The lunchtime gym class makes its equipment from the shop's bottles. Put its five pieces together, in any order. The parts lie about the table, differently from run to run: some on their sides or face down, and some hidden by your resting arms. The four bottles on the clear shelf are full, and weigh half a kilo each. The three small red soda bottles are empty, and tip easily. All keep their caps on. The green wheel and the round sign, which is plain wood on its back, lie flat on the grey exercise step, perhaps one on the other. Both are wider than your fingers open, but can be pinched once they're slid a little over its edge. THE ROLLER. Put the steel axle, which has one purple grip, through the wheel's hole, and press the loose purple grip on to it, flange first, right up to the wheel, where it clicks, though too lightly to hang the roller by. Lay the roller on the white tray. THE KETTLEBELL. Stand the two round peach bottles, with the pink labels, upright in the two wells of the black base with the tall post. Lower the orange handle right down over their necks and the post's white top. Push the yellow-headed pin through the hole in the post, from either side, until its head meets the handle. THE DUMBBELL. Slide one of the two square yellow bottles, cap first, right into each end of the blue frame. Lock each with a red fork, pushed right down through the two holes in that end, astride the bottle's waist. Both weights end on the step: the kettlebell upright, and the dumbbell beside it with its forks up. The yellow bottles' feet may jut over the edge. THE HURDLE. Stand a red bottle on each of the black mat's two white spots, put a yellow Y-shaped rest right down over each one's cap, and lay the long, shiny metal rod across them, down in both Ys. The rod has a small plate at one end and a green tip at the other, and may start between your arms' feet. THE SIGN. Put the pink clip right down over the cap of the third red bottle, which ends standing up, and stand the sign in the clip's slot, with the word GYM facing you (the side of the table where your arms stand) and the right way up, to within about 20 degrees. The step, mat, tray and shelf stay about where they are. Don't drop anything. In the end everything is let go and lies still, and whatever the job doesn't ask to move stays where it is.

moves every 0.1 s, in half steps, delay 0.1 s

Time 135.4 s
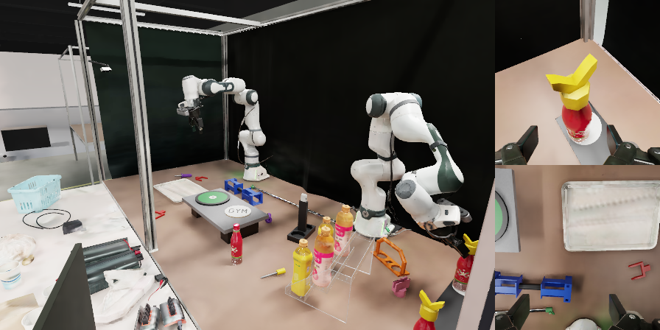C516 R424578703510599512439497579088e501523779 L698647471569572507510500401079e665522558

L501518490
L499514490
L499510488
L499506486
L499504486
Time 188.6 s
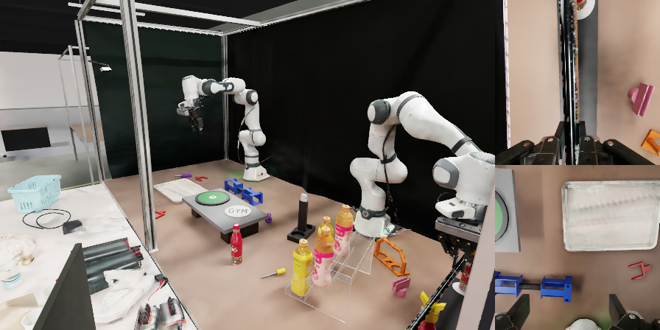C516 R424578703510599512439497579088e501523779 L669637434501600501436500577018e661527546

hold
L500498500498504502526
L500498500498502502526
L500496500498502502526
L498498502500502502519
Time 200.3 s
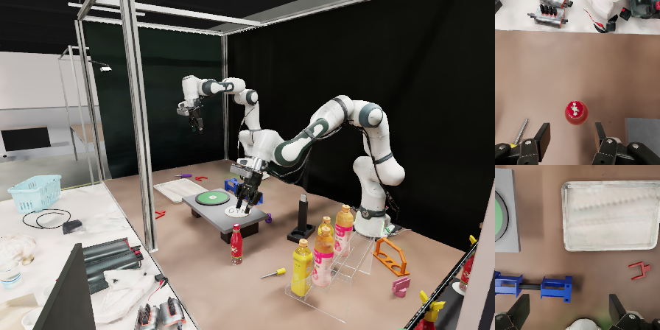C516 R424578703510599512439497579088e501523779 L499629519467591474436499577054e630531561

hold
hold
hold
hold
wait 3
L492520494
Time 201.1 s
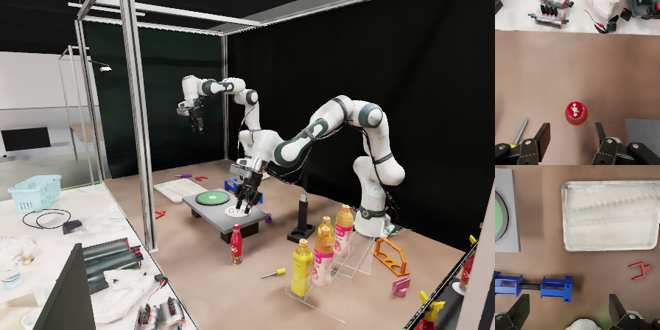C516 R424578703510599512439497579088e501523779 L499629519467591473436500577054e629531561

L485540489
L479556483
L475562483
L479548485
L479538489
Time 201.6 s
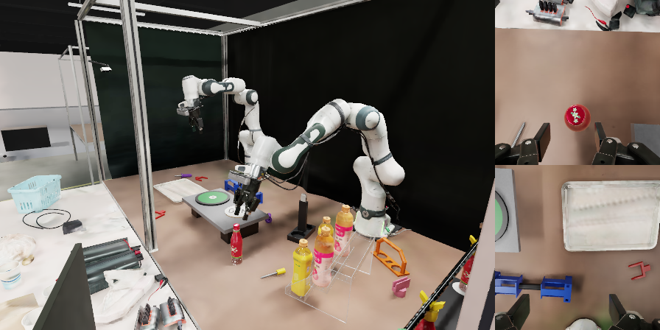C516 R424578703510599512439497579088e501523779 L497637517468591473436500577054e625534559

L483528489
L485522491
L490518493
L492516493
L492514494
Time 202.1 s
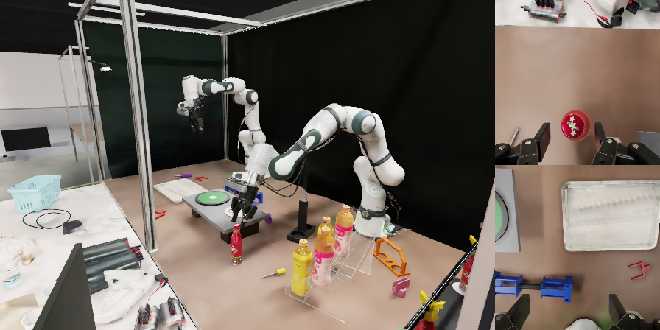C516 R424578703510599512439497579088e501523779 L494643515468591473436500577054e621537556

L494512494
L492512494
L492512494
L494508494
L496504496
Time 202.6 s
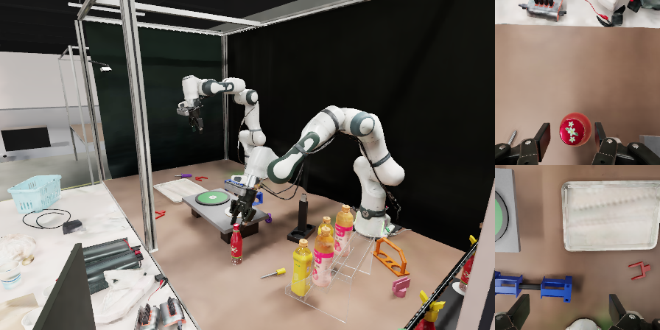C516 R424578703510599512439497579088e501523779 L493646514468591473436500577054e619539556

hold
hold
L500496498
hold
hold
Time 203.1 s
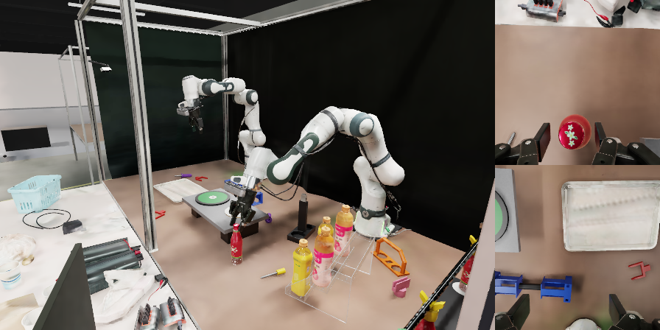C516 R424578703510599512439497579088e501523779 L493646514467591473436500577054e618540555

L502498500500498500460
L502500502500500500460
L502500502500500500460
L502500502500500500461
L502500502500500500473
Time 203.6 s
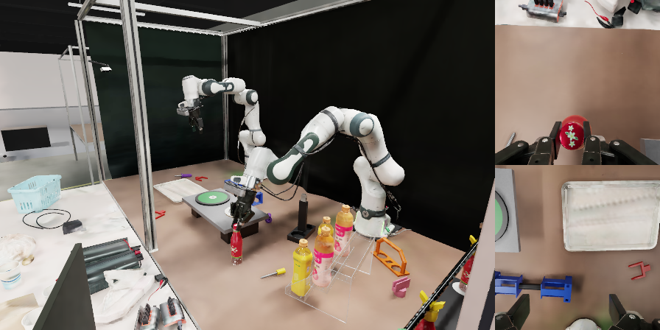C516 R424578703510599512439497579088e501523779 L493646513467591473436499577028e618540555

L502500502500500500473
L502500502500500500473
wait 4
L502492500
L504486500
L504474500
L504460500
L504438500
L508418502
L512404503
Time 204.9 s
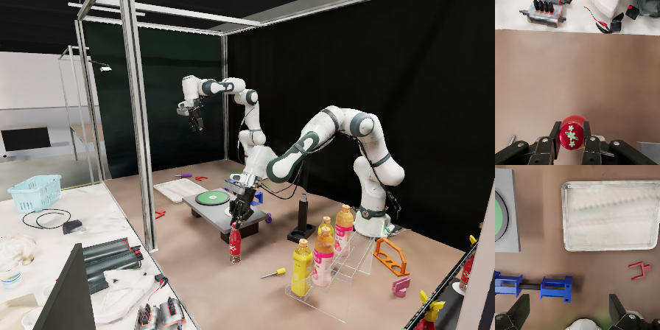C516 R424578703510599512439497579088e501523779 L491643513466590472436499576028e619539556

L517398509
L519424513506502494490
L519454515506504494490
L519480513508504494490
L517494513508504494490
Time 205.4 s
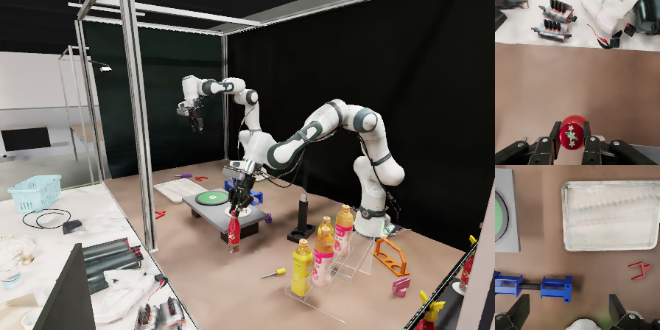C516 R424578703510599512439497579088e501523779 L491629512465589469434500575028e623535558

L517498513508506494490
L515496513508506494490
L515496513508506494490
L515496513508504494490
L515496513508504494490
L515496513508504496490
L515496513508504496490
L515496513508504496490
L515496513508504496490
L509458491502504500490
L506418470494504504490
L511382447488502507490
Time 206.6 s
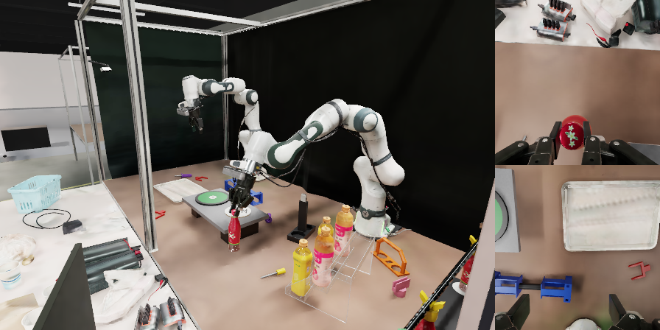C516 R424578703510599512439497579088e501523779 L491628512465589470435500576028e624535558

L518360437486504507490
L526356432486504507490
L530360432486504507490
L534366436489504509490
L536370438489504509490
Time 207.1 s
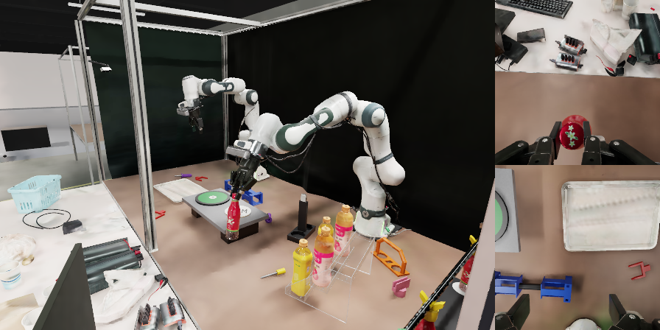C516 R424578703510599512439497579088e501523779 L493603499459583463435502576028e631530560

L538372440489504509490
L540370439487502509490
L543370441487502509490
L547370443487502509490
L551370445489502509490
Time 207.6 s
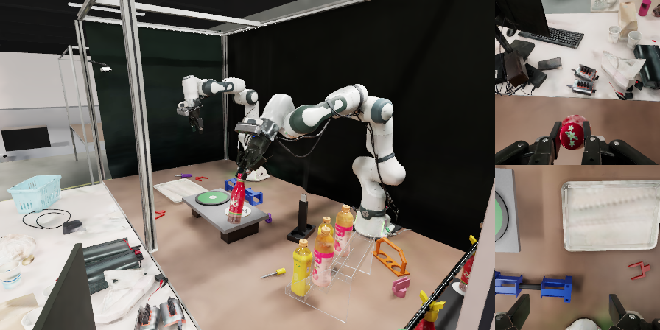C516 R424578703510599512439497579088e501523779 L499578487452576456435504576028e640526562

L555372445489502511490
L559372446489502511490
L561374448487502511490
L565376448487502511490
L569380448487502511490
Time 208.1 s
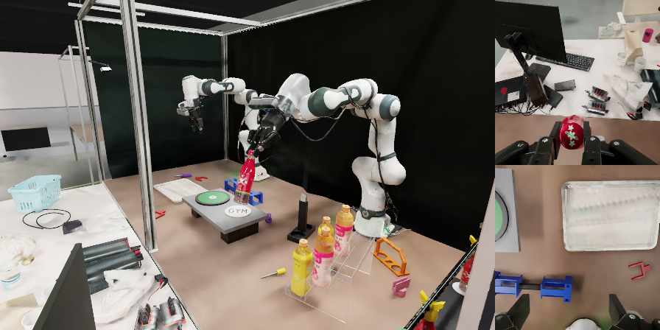C516 R424578703510599512439497579088e501523779 L509554476447568449434505575028e647523565

L575384445487502511490
L579386443487502511490
L585392441487502511490
L590398438487502511490
L587418443489502509490
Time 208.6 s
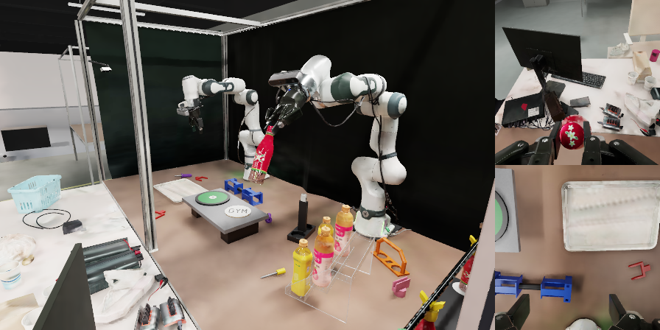C516 R424578703510599512439497579088e501523779 L524533465444560443433507574028e655521568

L581436447490502507490
L575450451492502504490
L573464453492502504490
L575474451494502504490
L577480451494502502490
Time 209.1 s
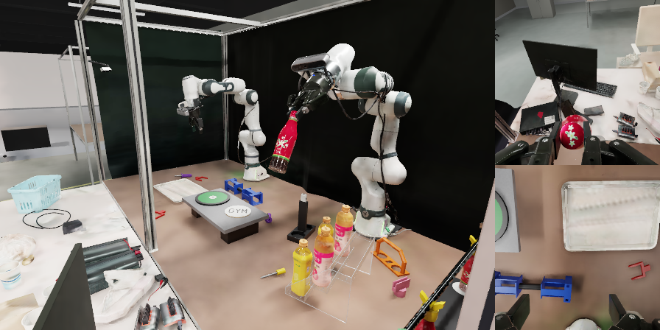C516 R424578703510599512439497579088e501523779 L540522454443556440432508573028e660521570

L581494451
L581504453496500500490
L581512455
L580526459498502498490
L576536461500502498490
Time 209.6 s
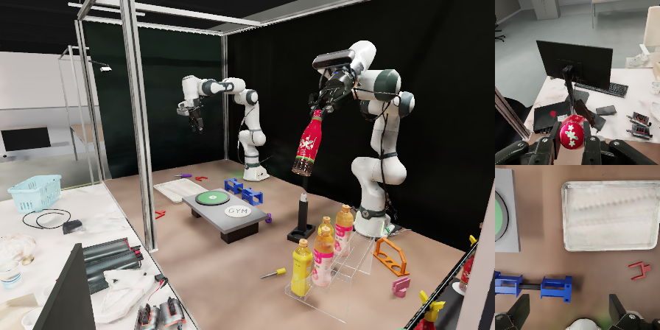C516 R424578703510599512439497579088e501523779 L554521443444555438431509571028e663520570

L574542461500502496490
L570550464500502496490
L566556468502504496490
L564562470502504496490
L561568474504504494490
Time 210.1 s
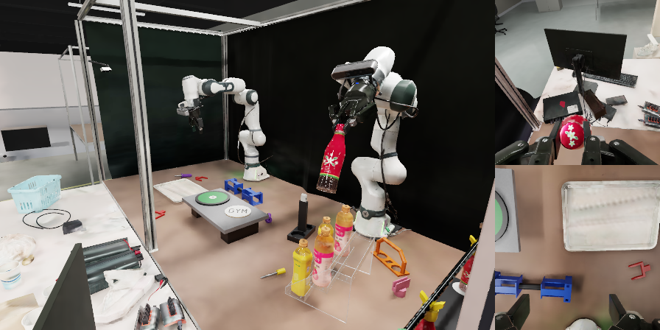C516 R424578703510599512439497579088e501523779 L568531433447559440430510571028e665520569

L555572479504504494490
L551576481504504494490
L533552490
L531554490502504496490
L531560490502504496490
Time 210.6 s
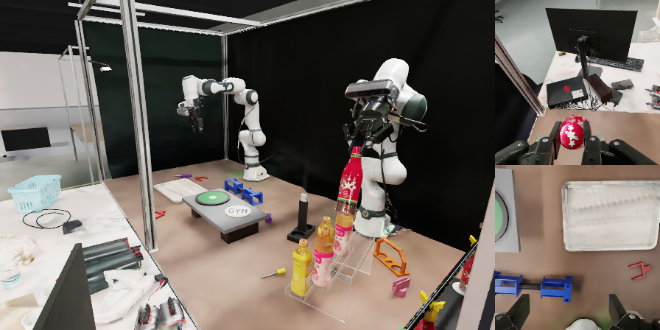C516 R424578703510599512439497579088e501523779 L577544428450565443431510572028e667521569

L537572488504506494490
L541582487506504494490
L543586485506504492490
L539588486506504492490
L537588488506504492490
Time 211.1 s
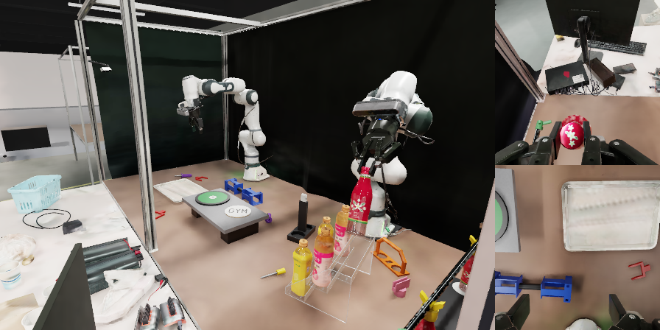C516 R424578703510599512439497579088e501523779 L585559427452570447433510573028e667521568

L535590488506504492490
L533590488506504492490
L521564489502504496490
L521564489502504496490
L525568490504504496490
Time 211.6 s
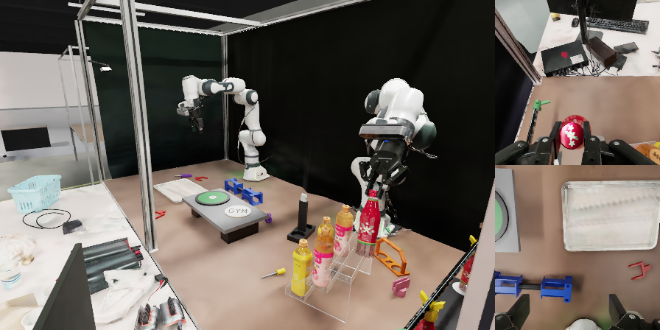C516 R424578703510599512439497579088e501523779 L591574427456576452435509575028e667521567

L532580492506504494490
L525560490504504494490
L528564492504504494490
L528568496504504494490
L534580500506504494490
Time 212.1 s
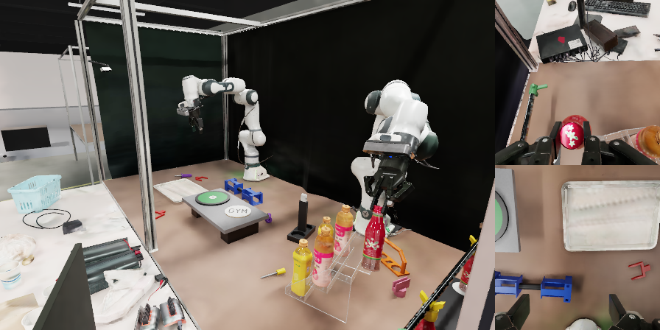C516 R424578703510599512439497579088e501523779 L597587428458580457436508577028e667521566

L538590502508504494490
L540592504508504494490
L540592506508504494490
L528564500504504496490
L528562502504504496490
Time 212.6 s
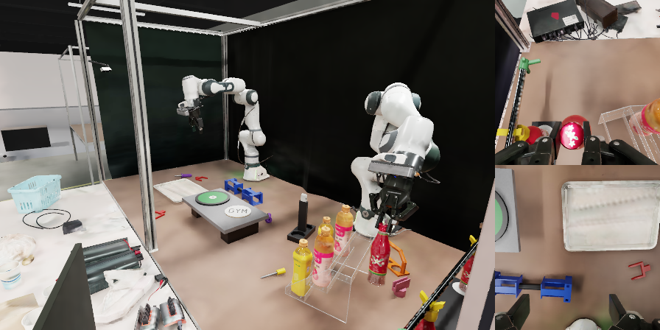C516 R424578703510599512439497579088e501523779 L604603431461585464438505578028e666521564

L530564504504504496490
L537578508504504496490
L541586514506504494490
L543590515506504494490
L543590515508504494490
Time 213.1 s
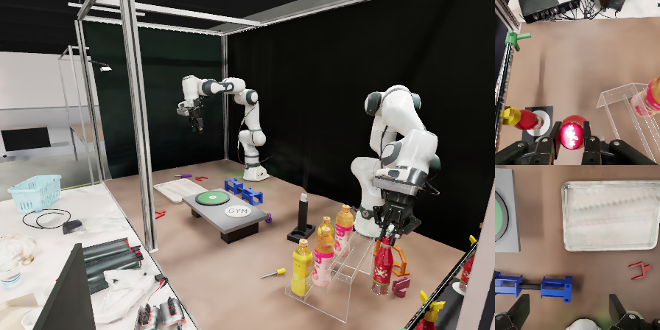C516 R424578703510599512439497579088e501523779 L610616434463588469440503580028e665521562

L530564506
L531564508502502496490
L531566510502502496490
L527560508
L527560508502502498490
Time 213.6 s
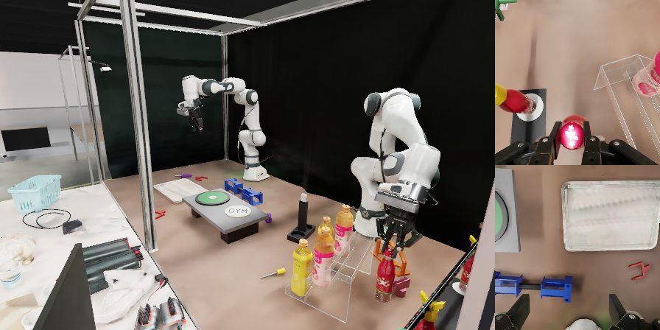C516 R424578703510599512439497579088e501523779 L615629439466591475441500581028e664522560

L524558505
L518542499
L514536493
L509530489
L507530490
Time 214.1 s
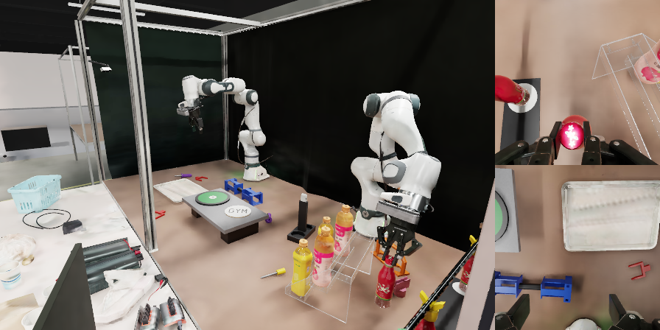C516 R424578703510599512439497579088e501523779 L618637442466591477441498581028e662522558

L507534490
L505534490
L505532490
L503528488
L501526490
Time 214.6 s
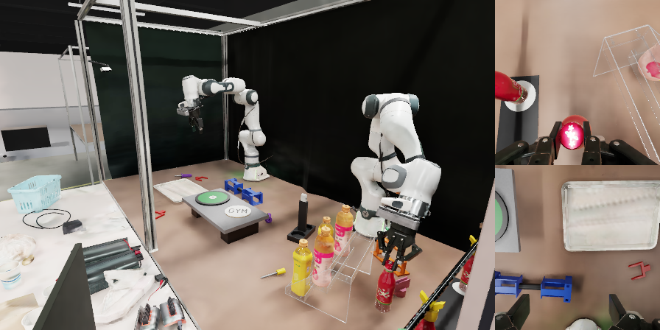C516 R424578703510599512439497579088e501523779 L619642441466591477441498581028e660523556

L499526490496502498490
L499520490
L499518490
L499516488
L499512488
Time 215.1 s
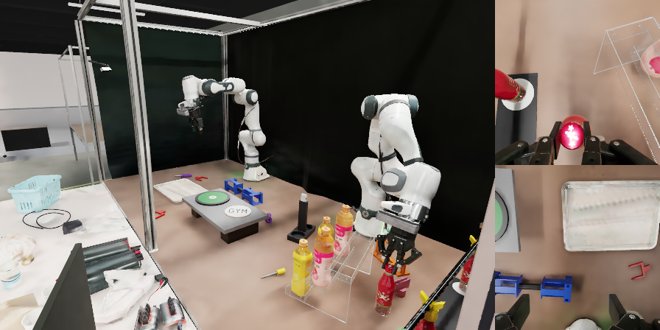C516 R424578703510599512439497579088e501523779 L619645442466591478442498581028e658524554

L499510488
L499508488
L499506488
L499506488
L499506490
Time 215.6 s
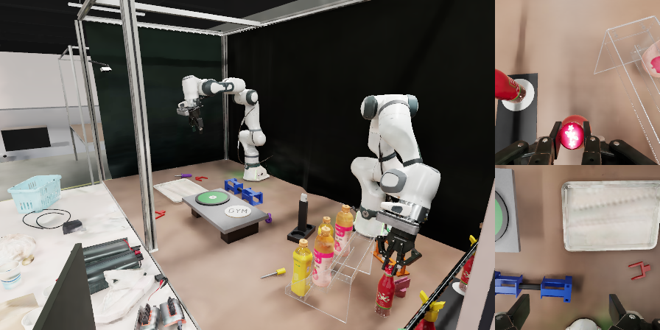C516 R424578703510599512439497579088e501523779 L619645441466591477442498581028e658524554

L500506492
L500504492
L500504492
L500504494
L500502494
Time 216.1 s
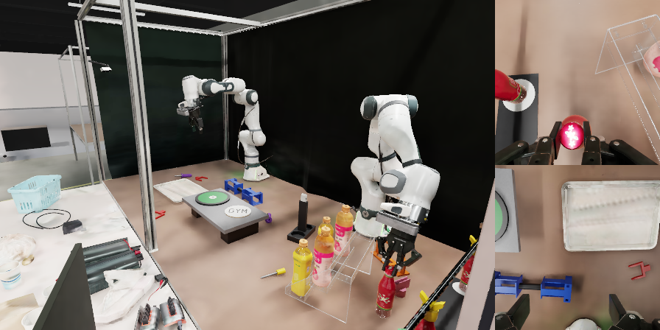C516 R424578703510599512439497579088e501523779 L619646441466591477442499581028e657524554

L500502494
L498502494
L498502494
L500502494
L500502494
L500502494
L500502494
L500502496
L498500500
L498500500500500498524
L498500500500500498524
L500500500500500498524
L500500500500500498519
